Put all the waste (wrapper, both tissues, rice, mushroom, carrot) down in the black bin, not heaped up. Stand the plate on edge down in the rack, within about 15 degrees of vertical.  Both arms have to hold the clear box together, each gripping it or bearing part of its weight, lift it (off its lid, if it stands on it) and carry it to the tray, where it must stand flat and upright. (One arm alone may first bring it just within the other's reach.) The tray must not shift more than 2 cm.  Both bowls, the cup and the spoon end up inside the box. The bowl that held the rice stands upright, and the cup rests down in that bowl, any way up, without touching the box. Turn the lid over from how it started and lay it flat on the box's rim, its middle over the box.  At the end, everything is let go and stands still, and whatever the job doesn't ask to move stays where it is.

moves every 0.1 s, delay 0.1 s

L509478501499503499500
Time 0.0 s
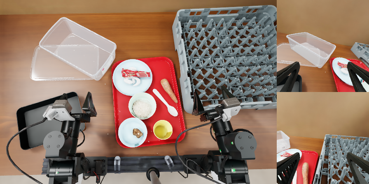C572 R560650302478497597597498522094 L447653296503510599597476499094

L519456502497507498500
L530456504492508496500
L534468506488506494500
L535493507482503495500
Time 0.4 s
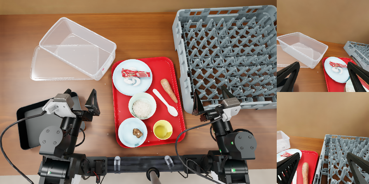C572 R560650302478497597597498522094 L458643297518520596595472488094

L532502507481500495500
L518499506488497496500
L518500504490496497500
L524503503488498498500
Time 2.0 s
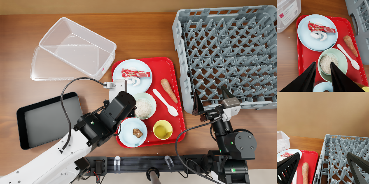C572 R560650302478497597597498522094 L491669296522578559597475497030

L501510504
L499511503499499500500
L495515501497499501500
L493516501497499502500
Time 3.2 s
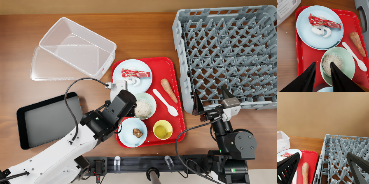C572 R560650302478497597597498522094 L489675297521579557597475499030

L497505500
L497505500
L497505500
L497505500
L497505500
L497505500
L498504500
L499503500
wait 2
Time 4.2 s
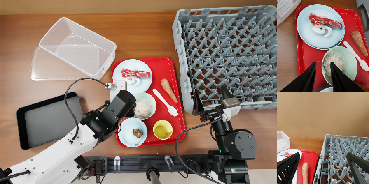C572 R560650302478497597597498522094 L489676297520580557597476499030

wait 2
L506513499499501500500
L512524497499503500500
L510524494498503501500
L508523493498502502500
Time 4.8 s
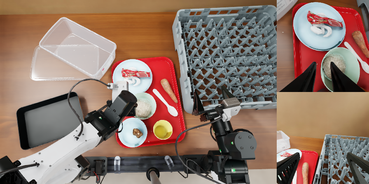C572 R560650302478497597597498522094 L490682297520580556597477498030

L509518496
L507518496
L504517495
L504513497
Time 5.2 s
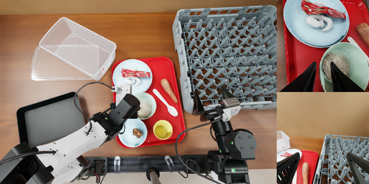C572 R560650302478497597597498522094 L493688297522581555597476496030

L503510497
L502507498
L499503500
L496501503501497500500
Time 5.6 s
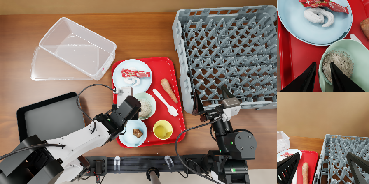C572 R560650302478497597597498522094 L493691296522581555597477496030

L494499504501496500500
L494499505501496500500
L494499504501496500500
L496499503501497500500
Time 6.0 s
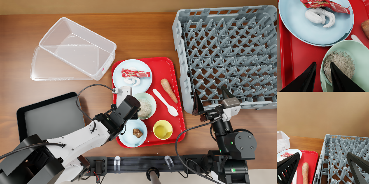C572 R560650302478497597597498522094 L492691297521581555597476498030

L498499502
L498499502
L498499502
L498499502
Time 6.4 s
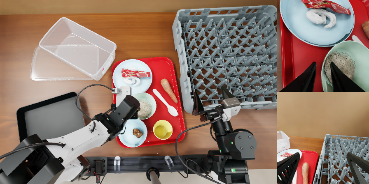C572 R560650302478497597597498522094 L492691297521580556597476498030

L498499502
L498499502
L498499502
L498499502
L498499502
L498499501
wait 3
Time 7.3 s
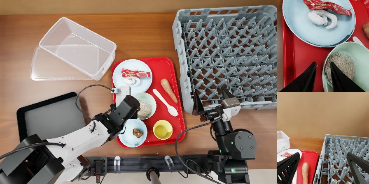C572 R560650302478497597597498522094 L492691297520580556597476499030

hold
L500500500500500500480
L500499500500500500480
L500499500500500500490
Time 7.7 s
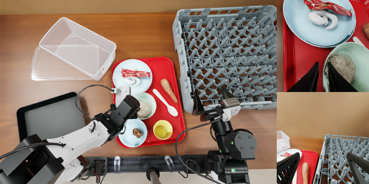C572 R560650302478497597597498522094 L492691297520580556597476499011

hold
hold
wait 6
L500500500500500500490
L501499500500500500490
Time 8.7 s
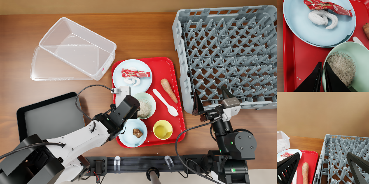C572 R560650302478497597597498522094 L492691297520580556597476500006

L501499500500500500494
L501499500500500500494
L501499500500500500494
hold
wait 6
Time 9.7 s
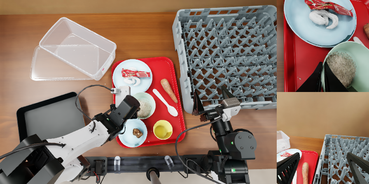C572 R560650302478497597597498522094 L491691297519580556597476500006

hold
L504475505503501498494
L507450509507501495494
L495434519507504499494
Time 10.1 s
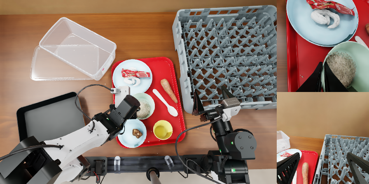C572 R560650302478497597597498522094 L490687296517582555598479501006

L481430529506508504494
L470447529504509507494
L471463524503512508494
L473475518501514509494
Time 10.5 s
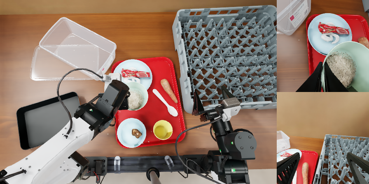C572 R560650302478497597597498522094 L479670304512582556599487499006

L482480514501513506494
L480483514501513505494
L475486514499513506494
L468489514497513508494
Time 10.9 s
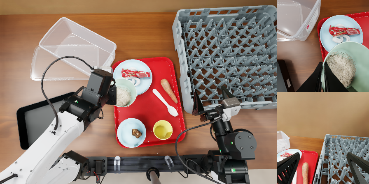C572 R560650302478497597597498522094 L467667306506586551600497493006

L478489514499512506494
L478491512499513505494
L474492510499513506494
L467490511499513507494
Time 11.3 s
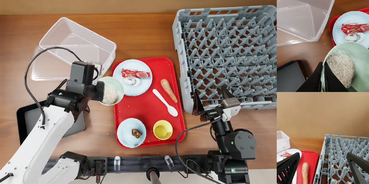C572 R560650302478497597597498522094 L456665309501588547599506487006

L476490511500512505494
L475491509500513505494
L471491507499513505494
L465491506499513506494
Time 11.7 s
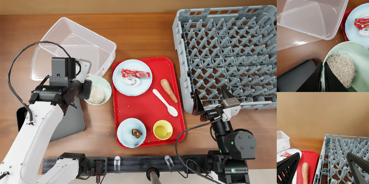C572 R560650302478497597597498522094 L444663309497590544597513480006

L474491508500512505494
L474492506500513505494
L470492504499513505494
L463492503499513506494
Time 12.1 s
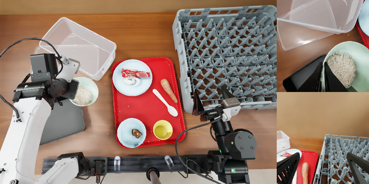C572 R560650302478497597597498522094 L432662308493591540594519473006

L473492505500512505494
L473493503500513505494
L470493500500513505494
L463493498500513506494
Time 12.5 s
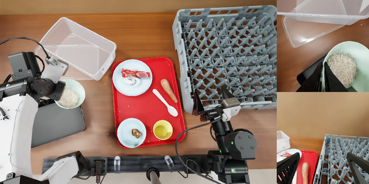C572 R560650302478497597597498522094 L420660306489592538591525466006

L472494500500512505494
L472494499500512505494
L470495496499512505494
L463495493499512506494
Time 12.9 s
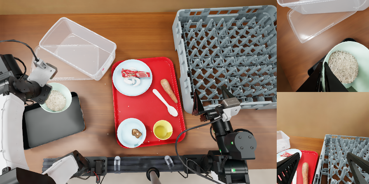C572 R560650302478497597597498522094 L408659303485592535586530459006

L471495497500512504494
L473497494500512504494
L472499490500512504494
L467501485500511505494
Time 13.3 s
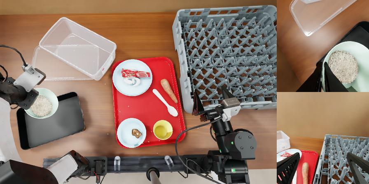C572 R560650302478497597597498522094 L397659298481593532582533453006

L474501490500510504494
L497500501502511510494
L516500510504511517494
L524503507503508522494
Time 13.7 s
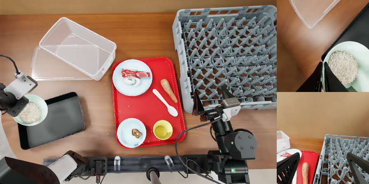C572 R560650302478497597597498522094 L393660295473590534573542446006

L521505502501503524494
L514507499500498524494
L511509496499495524494
L510508495499494525494
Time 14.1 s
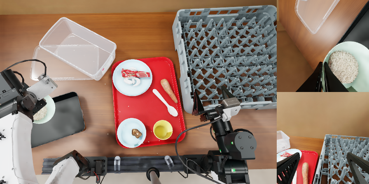C572 R560650302478497597597498522094 L403662297454581537556559442006

L509506495500494526494
L509509494499494525494
L508513493497493524494
L506510493497493523494
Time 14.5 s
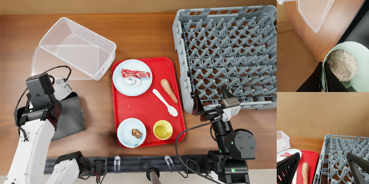C572 R560650302478497597597498522094 L409665298436567537540570440006

L505507493498493522494
L505502493500494521494
L505500494501494521494
L506499494502495521494
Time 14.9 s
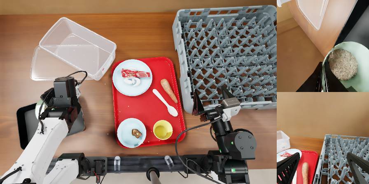C572 R560650302478497597597498522094 L414668298423554534525575439006

L507499494502495521494
L507498493501495521494
L507498493502495521494
L506497494503496520494
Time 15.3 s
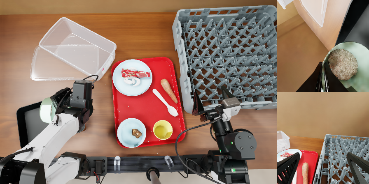C572 R560650302478497597597498522094 L418669298414538533511578438006

L504496494503496519494
L498498492503496513494
L494500491503495508494
L493503490501496505494
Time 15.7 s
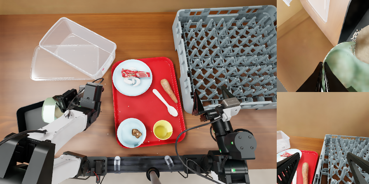C572 R560650302478497597597498522094 L419668297409526532502580440006

L494505492500497503494
L493506492500497503494
L492507492500497502494
L492508491498497502494
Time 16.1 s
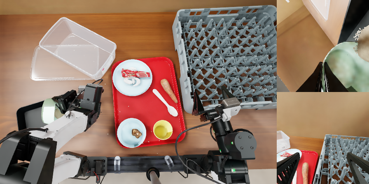C572 R560650302478497597597498522094 L418669297408524531502582442006

L493507491497498502494
L495505493498498502494
L496504494498498502494
L496504495498498502494
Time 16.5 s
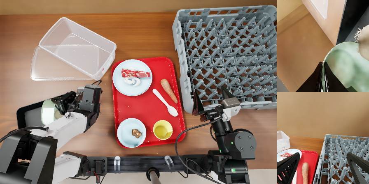C572 R560650302478497597597498522094 L418670296408524530502581442006

L496503495498498502494
L496502495
L496502495
L496502495
L496502496
L497502496
L496502495
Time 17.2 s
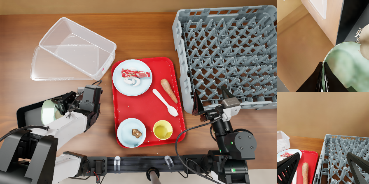C572 R560650302478497597597498522094 L418670295408524530502580441006

L497502496
L497501496
L497501496
L497501497
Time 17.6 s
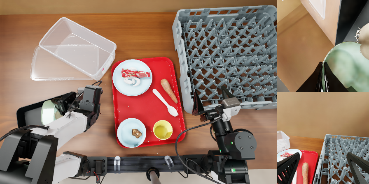C572 R560650302478497597597498522094 L418671295408524529502580440006

L497501497
L497501497
L497501497
L497501497
L497501497
L497500497
L498500498
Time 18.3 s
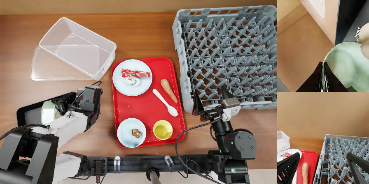C572 R560650302478497597597498522094 L417671295407524529502580440006

L498500498
hold
hold
L499501498
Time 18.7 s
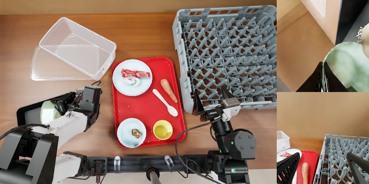C572 R560650302478497597597498522094 L417670295407523528502580440006

L499501498
L498478508504501497494
L497455517508501494494
L496448527508502486494
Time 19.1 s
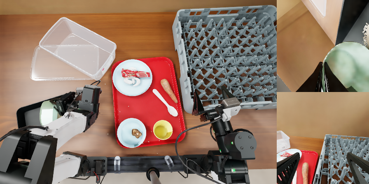C572 R560650302478497597597498522094 L416666295407523528503581442006

L496455535507504480494
L498476537501505475494
L502489539497507473494
L506491541499507471494
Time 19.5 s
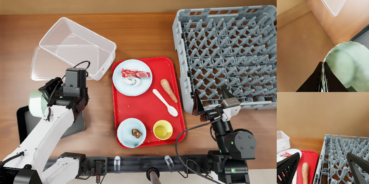C572 R560650302478497597597498522094 L412653304412540526519580443006

L509491542502507470494
L512488541504506469494
L514487542505506469494
L517488541505506468494
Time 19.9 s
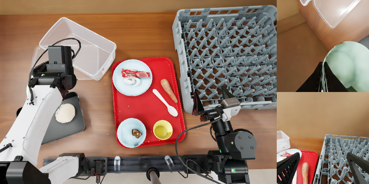C572 R560650302478497597597498522094 L411648315426562527537571441006

L519488541505505468494
L523489540505505468494
L525489541506505468494
L528489539506505468494
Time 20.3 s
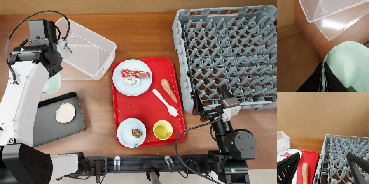C572 R560650302478497597597498522094 L414644325446579529554559441006

L529489538505504468494
L532490537505504468494
L534491537505504468494
L536493536505504468494
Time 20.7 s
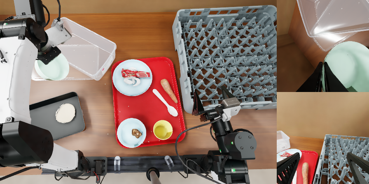C572 R560650302478497597597498522094 L418641336468590531568544441006

L538493535505504467494
L540495534505504467494
L541496533505503467494
L542498531504503466494
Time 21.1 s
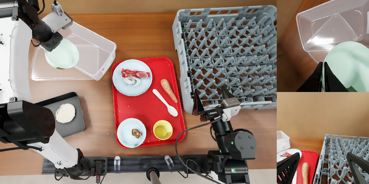C572 R560650302478497597597498522094 L425641346493594533577527441006

L542500530504503466494
L539505529504504466494
L538509527503504466494
L531515522502503468494
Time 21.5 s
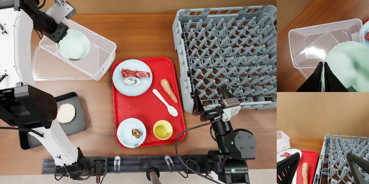C572 R560650302478497597597498522094 L433645354518592534581506441006

L525517517502503471494
L521516511501503474494
L519515506499503478494
L517514505499503482494
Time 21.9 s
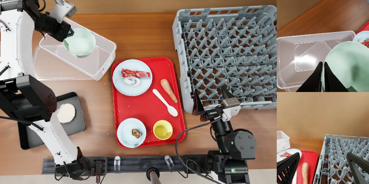C572 R560650302478497597597498522094 L435652359535587536581491442006

L514512505500503486494
L512509505501503488494
L510508504501503489494
L509508503500503490494
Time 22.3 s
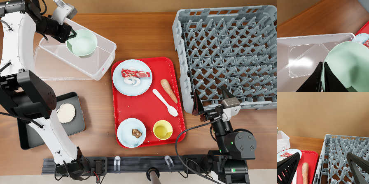C572 R560650302478497597597498522094 L436655361540584536580487442006

L509509503500503490494
L509509504501503491494
L510506504501503491495
L511503501501503492494
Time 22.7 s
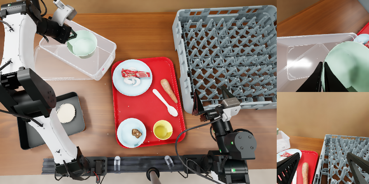C572 R560650302478497597597498522094 L435658361541584535580485442006

L511501501501503492494
L510500501501503492494
L510499501501503492494
L510499501501503492494
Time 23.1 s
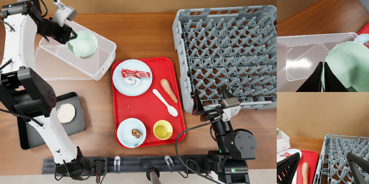C572 R560650302478497597597498522094 L435659361542584535580484442006

L511499501501503493494
L511499501501503493494
L511499501501503493494
L511499501501503493494
L511499501501503493494
L510499501501503493495
L508499501501502495494
L505498500501502497494
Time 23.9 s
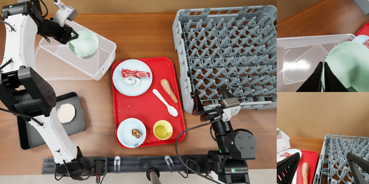C572 R560650302478497597597498522094 L437659362546582535579481441006

L504498500
L503498500
L503498500
L503498500
L503498500
L503498500
L502499500
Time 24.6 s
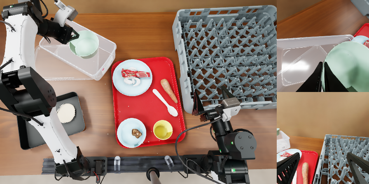C572 R560650302478497597597498522094 L437659362547581535578480441006

hold
hold
hold
L510511503499502500495
